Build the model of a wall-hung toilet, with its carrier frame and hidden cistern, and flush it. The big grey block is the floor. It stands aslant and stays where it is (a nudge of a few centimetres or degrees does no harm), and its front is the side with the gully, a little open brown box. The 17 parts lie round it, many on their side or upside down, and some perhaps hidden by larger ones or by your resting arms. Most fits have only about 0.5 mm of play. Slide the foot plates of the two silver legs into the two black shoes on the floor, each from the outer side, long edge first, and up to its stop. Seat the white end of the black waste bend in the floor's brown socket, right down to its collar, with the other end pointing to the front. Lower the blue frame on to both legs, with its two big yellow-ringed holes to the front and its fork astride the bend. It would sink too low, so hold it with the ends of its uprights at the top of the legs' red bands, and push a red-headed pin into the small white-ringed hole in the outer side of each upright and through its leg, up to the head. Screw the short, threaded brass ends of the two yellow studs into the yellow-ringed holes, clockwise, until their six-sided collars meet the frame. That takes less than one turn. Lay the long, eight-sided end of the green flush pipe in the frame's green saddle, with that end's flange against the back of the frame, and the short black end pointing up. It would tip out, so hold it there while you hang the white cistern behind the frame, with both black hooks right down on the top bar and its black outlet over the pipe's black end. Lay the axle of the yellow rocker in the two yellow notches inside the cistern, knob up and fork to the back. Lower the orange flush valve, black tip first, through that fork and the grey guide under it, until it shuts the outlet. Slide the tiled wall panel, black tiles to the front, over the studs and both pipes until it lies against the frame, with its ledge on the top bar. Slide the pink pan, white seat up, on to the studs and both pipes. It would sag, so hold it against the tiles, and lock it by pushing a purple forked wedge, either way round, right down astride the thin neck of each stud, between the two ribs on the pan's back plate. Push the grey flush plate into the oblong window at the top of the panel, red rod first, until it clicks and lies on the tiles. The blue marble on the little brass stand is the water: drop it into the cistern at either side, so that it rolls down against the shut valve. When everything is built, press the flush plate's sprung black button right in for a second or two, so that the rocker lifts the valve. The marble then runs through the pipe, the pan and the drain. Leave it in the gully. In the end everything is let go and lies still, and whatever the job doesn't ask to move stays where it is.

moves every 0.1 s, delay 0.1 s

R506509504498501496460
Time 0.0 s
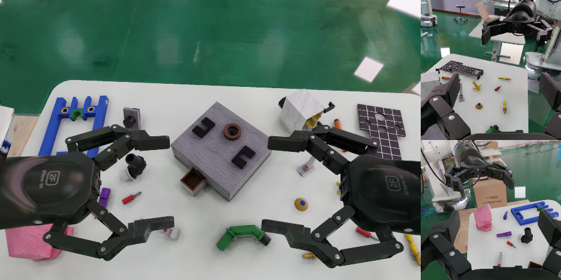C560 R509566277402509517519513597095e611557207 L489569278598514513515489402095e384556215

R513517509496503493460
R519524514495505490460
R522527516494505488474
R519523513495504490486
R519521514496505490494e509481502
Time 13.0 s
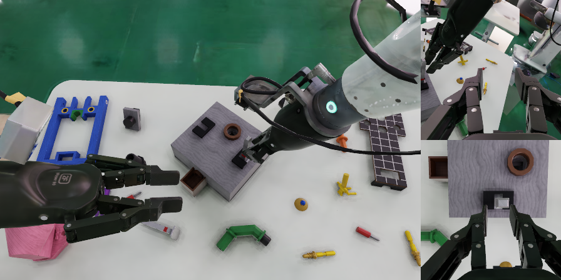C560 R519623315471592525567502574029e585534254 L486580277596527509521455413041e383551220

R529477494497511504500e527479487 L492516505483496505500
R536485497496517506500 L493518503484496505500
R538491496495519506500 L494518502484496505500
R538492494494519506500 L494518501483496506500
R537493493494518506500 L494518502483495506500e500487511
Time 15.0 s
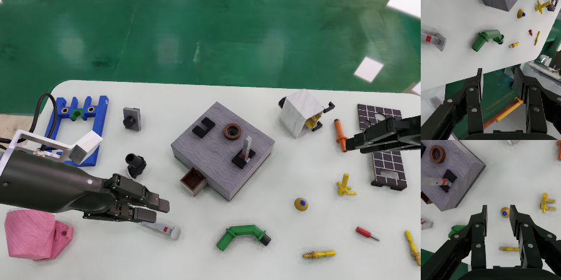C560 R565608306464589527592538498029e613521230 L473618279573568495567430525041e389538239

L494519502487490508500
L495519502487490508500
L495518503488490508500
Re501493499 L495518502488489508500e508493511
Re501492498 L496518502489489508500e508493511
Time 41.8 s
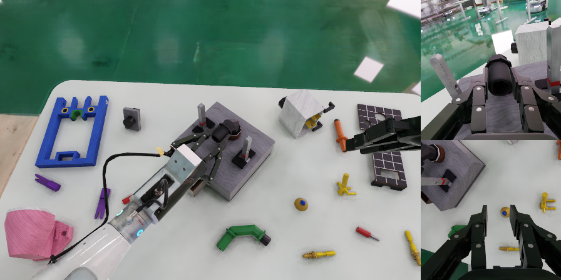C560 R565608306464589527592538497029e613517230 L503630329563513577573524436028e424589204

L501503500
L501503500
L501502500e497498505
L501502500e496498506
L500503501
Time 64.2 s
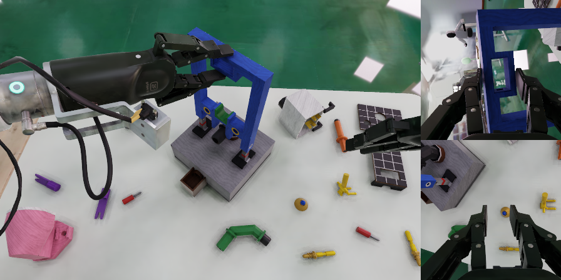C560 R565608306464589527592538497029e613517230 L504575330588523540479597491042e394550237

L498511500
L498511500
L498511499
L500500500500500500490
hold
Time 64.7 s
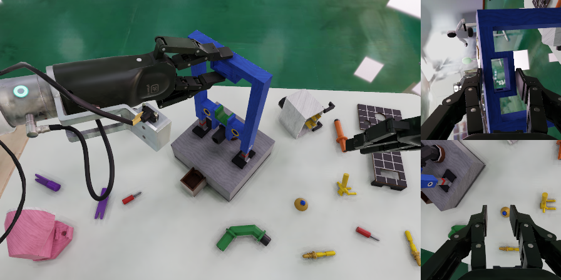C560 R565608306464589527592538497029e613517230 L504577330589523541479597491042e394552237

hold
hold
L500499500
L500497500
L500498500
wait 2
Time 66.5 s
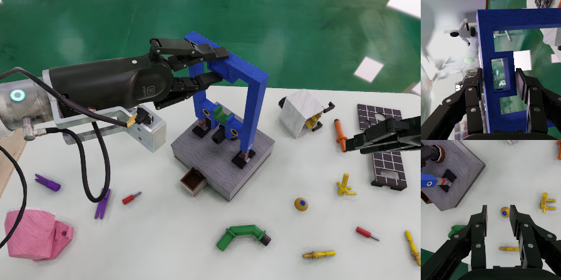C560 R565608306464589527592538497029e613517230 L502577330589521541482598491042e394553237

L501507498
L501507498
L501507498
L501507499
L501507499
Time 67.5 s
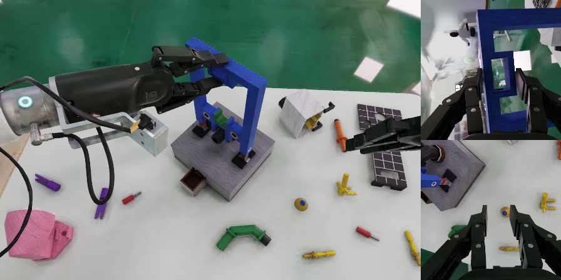C560 R565608306464589527592538497029e613517230 L502580330589521541482598491042e396555236

L501506499
L501506498
L501505498
L501504498
L501504498
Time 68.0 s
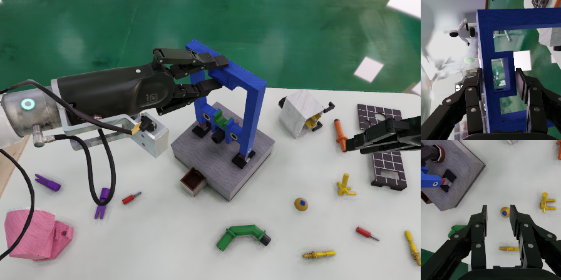C560 R565608306464589527592538497029e613517230 L502581330589521541482598491042e396555236

L501504498
L501503499
hold
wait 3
R503505496500496497505
R505510493500493494505
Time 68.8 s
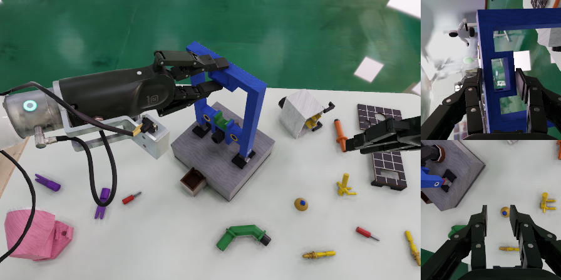C560 R565608306464589527593537498030e613517230 L502582330589521541481598491042e396556236

R507517489499489491500
R507519487498487489500
R508521486498486488500
R507521486498485488500
R508521486497485489500
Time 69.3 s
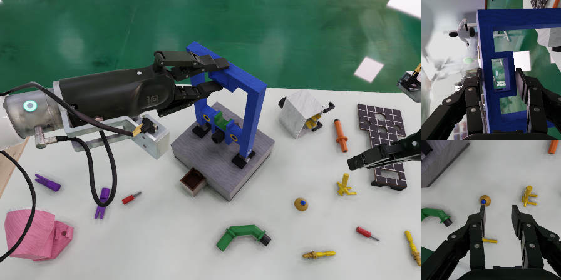C560 R569617300476595519596521517034e610517234 L502582330589521540481598491042e396556236

R508522485496484489500
R508522486496485490500
R507522486496485490500
R508521485495484490500e485497516
R507521485494484490500e484497517
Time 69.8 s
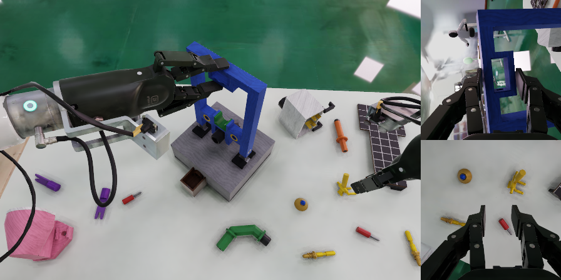C560 R574628293491599508590505542034e605518241 L502582330589521540481598491042e396556236

R506518490495485491500
R506520489495484491500
R508522485493484491500
R507522485492484492500
R503513491495491496500
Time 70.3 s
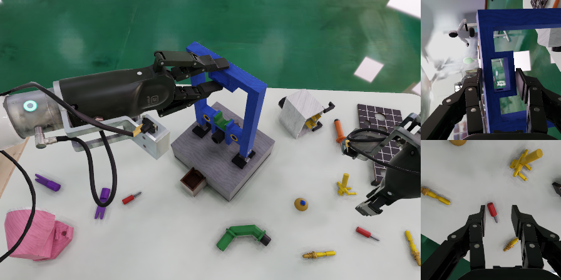C560 R578638286506600497575498566034e597519248 L502582330589521540481598491042e396556236

R503512492496492496500e487499509
R506513491495491495500e485499510
R502512493496491496500
R499507498498494498500
R502506496497495498500
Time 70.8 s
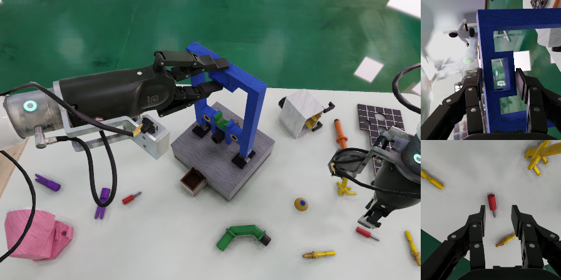C560 R581644282514599491564498576034e590521253 L502582330589521540481598491042e396556236

R502506496497495498500
R502507494497495498500
R503507495497496498500
R504507495497496497500e489499506
R502506495497496498500e489499506
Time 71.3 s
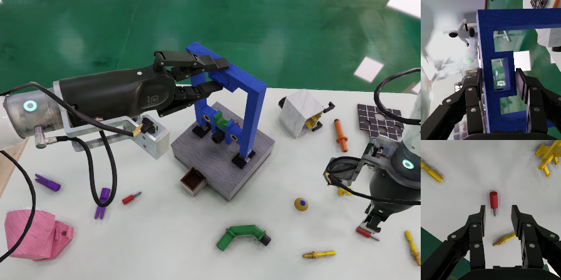C560 R582647280519597487558500581034e587523255 L502582330589521540481598491042e396556236

R498504499498496499500
R499502501
hold
hold
hold
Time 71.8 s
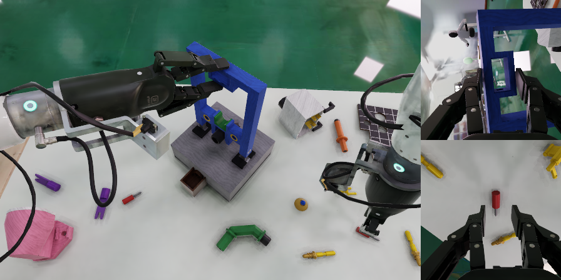C560 R582649279521597485555501584034e583524257 L502582330589521540481598491042e396556236

hold
R502509498501499500500
R503516497501498499500
R503513496
R502510497
R501511498
R502511498500499500500
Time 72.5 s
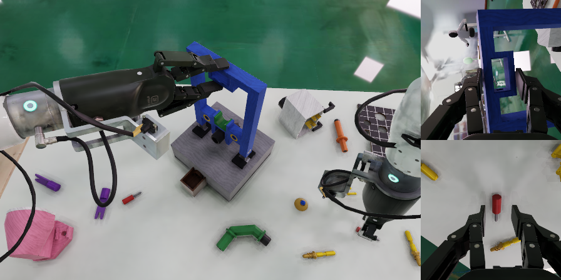C560 R583654278522597487553500585034e584526257 L502582330589521540481598491042e396556236

R502508499
R501506499
R501507499
R502507499
R502508499
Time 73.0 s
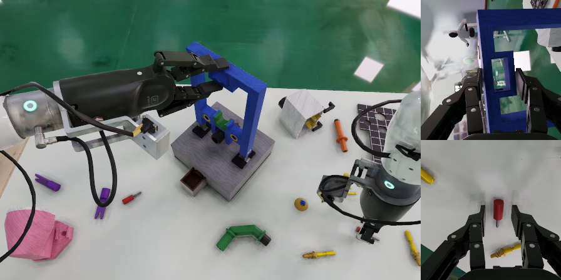C560 R584658277522597487552500585034e584529256 L502582330589521540481598491042e396556236

R501505500
R501502500501500500466
R500501500501500500466
R500500500500500500478
R500500501500500500488
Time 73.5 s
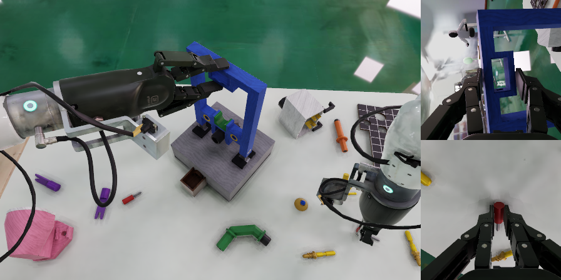C560 R585660277522597487552499585012e584530256 L502582330589521540481598491042e396556236

R500500500500500501488
R499500500500500501488
hold
hold
hold
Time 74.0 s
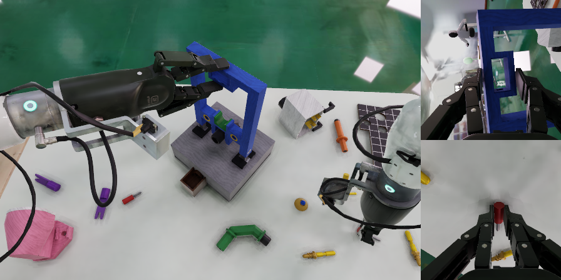C560 R585660277522597487552500585012e585529256 L502582330589521540481598491042e396556236

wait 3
R500487500
R500474500
R498467503500496501490
R496466505499491502490
R492477506499486503490
R490488507499483504490
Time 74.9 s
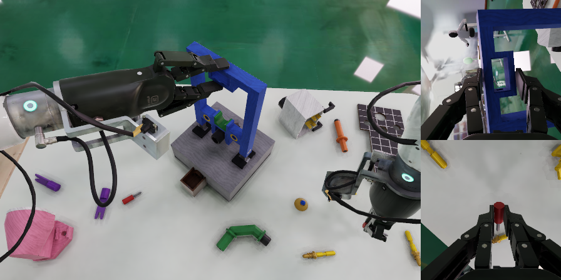C560 R582648278521597488543502590012e587522255 L502582330589521540481598491042e396556236

R489495506498481505490
R489495507498481505490
R488495506499482504490
R487495506499482504490
R488495507499481504490
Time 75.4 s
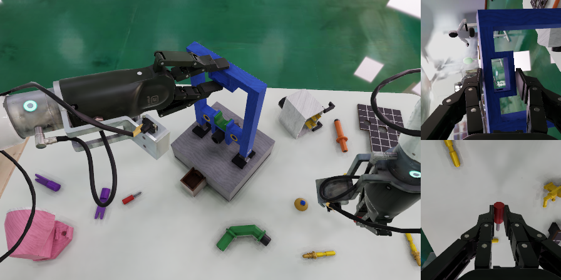C560 R576644281516598491510507599012e588519255 L502582330589521540481598491042e396556236

R488494507499482504490
R488494506500481504490
R488495506500481504490
R489495507500481503490
R488495507500482503490
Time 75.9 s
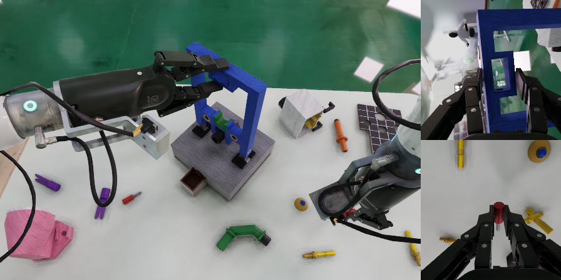C560 R570642284512599495473508596012e589517254 L502582330589521540481598491042e396556236

R487495507500481503490
R487495507500481503490
R487495506501481503490
R487495506501481503490
R489495507501481503490
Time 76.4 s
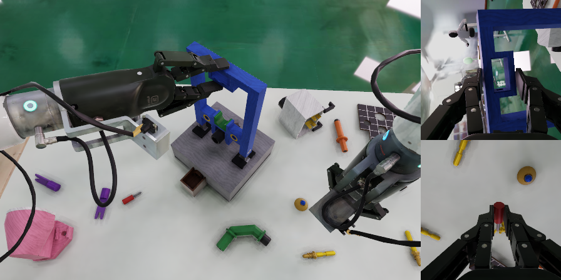C560 R563639287507600499441505581012e589516254 L502582330589521540481598491042e396556236

R488494507501482503490
R488494506501482502490
R488495506501481502490
R487495507502480502490
R487495507502481502490
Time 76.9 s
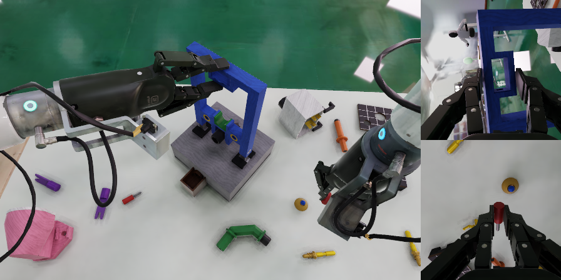C560 R557637291503600502416501555012e589515254 L502582330589521540481598491042e396556236

R488495507502481502490
R488495506502481502490
R487495506502482502490
R488495506503482502490
R488495507503481501490
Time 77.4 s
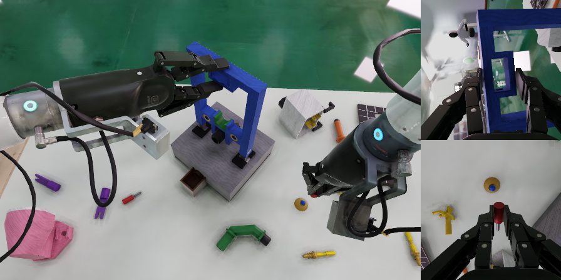C560 R550634294498600506402496522012e589515254 L502582330589521540481598491042e396556236

R489495507503481501490
R487495507503481501490
R487495506503481501490
R487495506504481501490
R487494506504481501490
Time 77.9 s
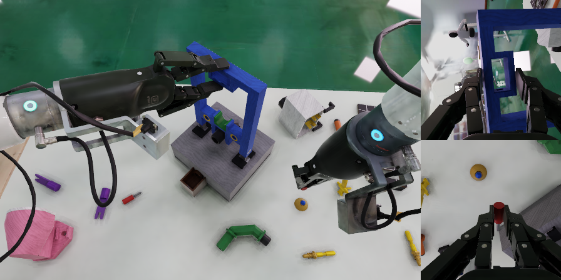C560 R544632297493599510401494486012e589515254 L502582330589521540481598491042e396556236

R488494507504481500490
R488495507504482500490e500506500
R487495507504482500490e500506500
R490498504504481500490
R489497504504481500490
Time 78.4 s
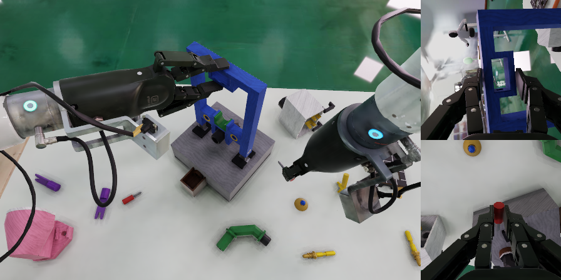C560 R537628301488598514413496452012e589516254 L502582330589521540481598491042e396556236

R488496506505482500490
R487497507505483499490
R487499507504485499490
R491500504502490500490
R493503503501497500490
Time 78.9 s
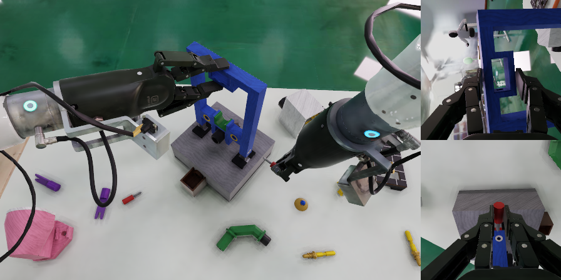C560 R531627304484597518431502427012e588516255 L502582330589521540481598491042e396556236

R495505504
R494506504
R496506503500499500490
R496506503
R496506503
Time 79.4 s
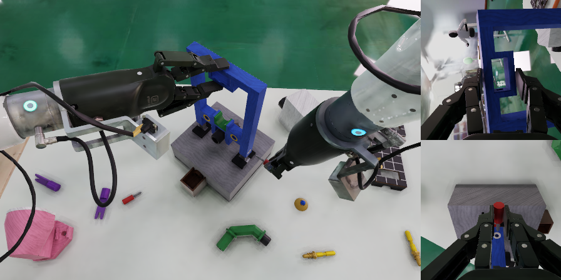C560 R528629306483597518432502426012e586518256 L502582330589521540481598491042e396556236

R496504502
R498503500
R500502500
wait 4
L500501500
L500502500
L500502500
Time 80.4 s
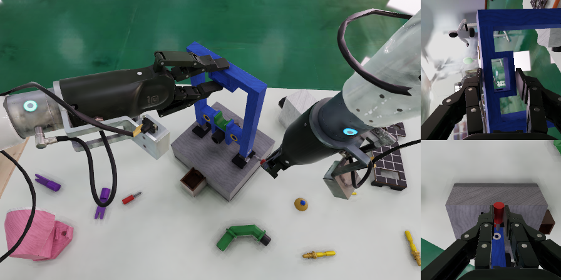C560 R527630307483597518432502426012e584519257 L502582330589521540481598491042e396556237

hold
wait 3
R498500502
R496500503
R496500502
R496500502
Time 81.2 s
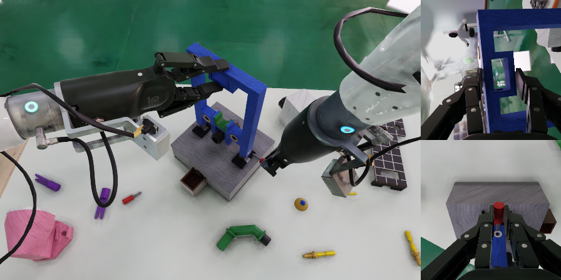C560 R527630308483597518432502426012e584519257 L502582330589521540481598491042e396556236

R496500502
R496500501
R497500501
R497499502
R496499501
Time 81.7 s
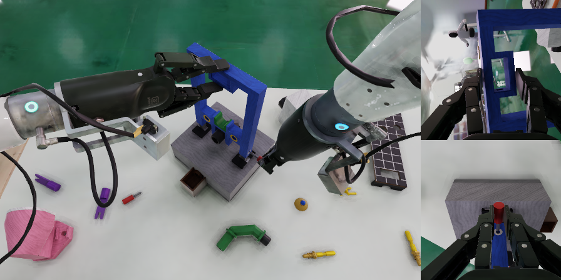C560 R526630309483597518433502426012e582519258 L502582330589521540481598491042e396556236

R496499501
R496499502
R495499503
R493499503
R493499504
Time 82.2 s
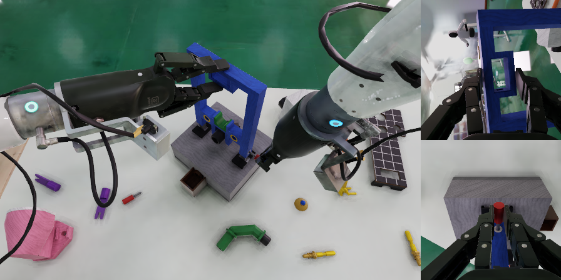C560 R524630310483597518432502426012e580519259 L502582330589521540481598491042e396556236

R493500504
R494500503
R495499502
R496499502
R496499502
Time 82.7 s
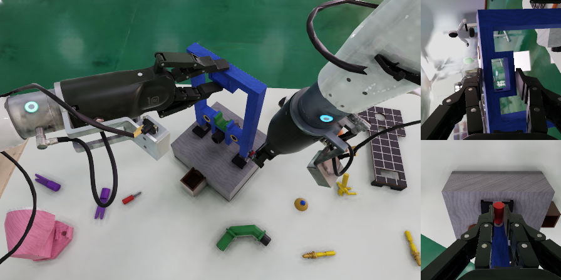C560 R522630312483597518433502426012e577519260 L502582330589521540481598491042e396556236

R497499502
R497499502
R497499501
R497499501
R497499502
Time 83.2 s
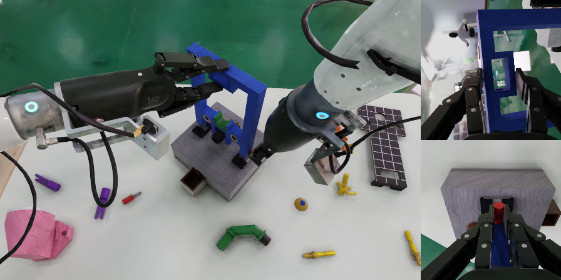C560 R521630313483597518433502426012e576519261 L502582330589521540481598491042e396556236

R496499502
R496499502
R500500500
hold
hold
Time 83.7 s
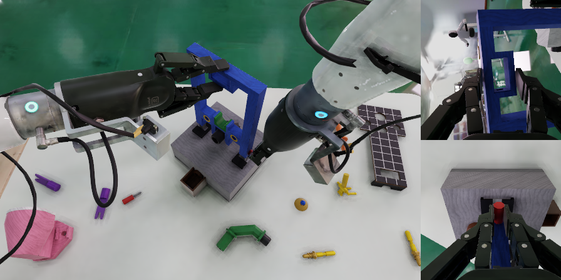C560 R521631313484597518433502426012e576519261 L502583330589521540481598491042e396556236

hold
hold
R499500500500500500518 L500500500501500500522
R500500500500500499518 L500500500501500500522
R500500500500500499515 L500500500500500500517
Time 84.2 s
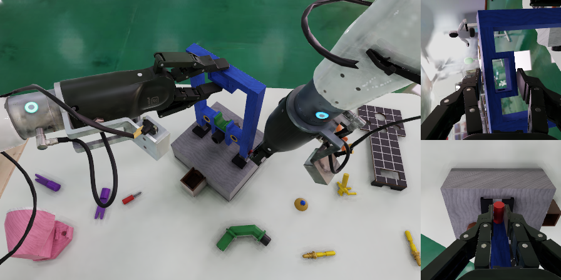C560 R521631313483597518433502426019e576519261 L502582330589521541481598491052e396556236

R500500500499500500505 L501501499499500500505
L501501499
hold
hold
R502488497 L489499495
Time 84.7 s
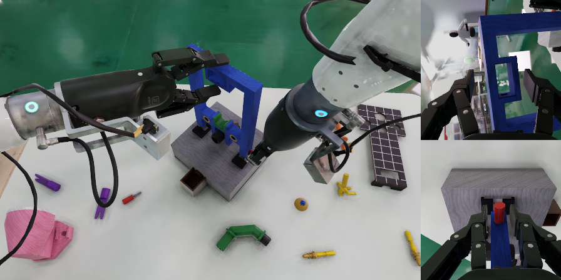C560 R521631313483597518432502426029e576519261 L503582330589521541482598491063e396556236

R504476495 L478496490
R507470497500504501500 L469500487496499501472
R509472498500508501500 L467505486492498502472
R510483499499513503500 L471514488487496504481
R509492501498517504500 L477521490483495505495
